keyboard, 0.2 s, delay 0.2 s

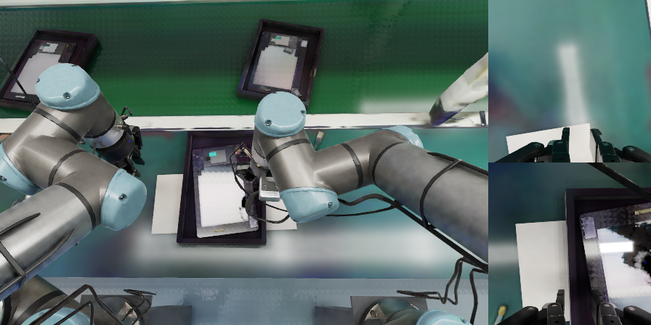R 21 710 258, -7 100 1, -100 -7 6, 32. L -279 671 287, -1 100 0, 18 0 98, 26. Camera 779, -3 91 40, 100 4 0

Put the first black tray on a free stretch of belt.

-
